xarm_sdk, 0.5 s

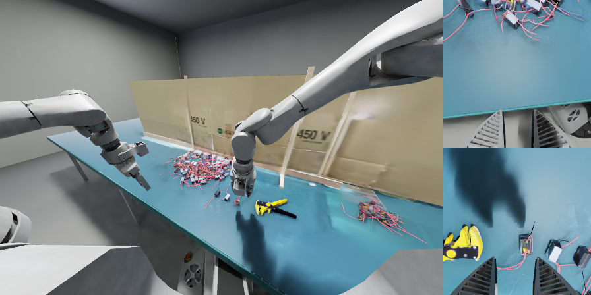R 194 -65 113, 26 -8 -96, 26 97 -1, 50. L 210 401 142, 18 -12 -98, -57 -82 0, 37. Base. Camera -240 26 573, 89 1 -45, 1 -100 0
right.set_servo_cartesian([193.7, -65.3, 112.7, -179.3, 15.8, 165.3])
right.set_gripper_position(355)
left.set_servo_cartesian([209.5, 401.1, 142.1, -179.9, -12.4, -35.0])
left.set_gripper_position(261)
base.move(0.0, 0.0, 0.0)

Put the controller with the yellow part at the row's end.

right.set_servo_cartesian([189.1, -70.5, 140.5, -179.8, 12.5, 165.0])
right.set_gripper_position(365)
left.set_servo_cartesian([209.7, 400.9, 141.8, -179.9, -12.3, -35.1])
left.set_gripper_position(264)
base.move(-0.3, -0.1, 0.0)
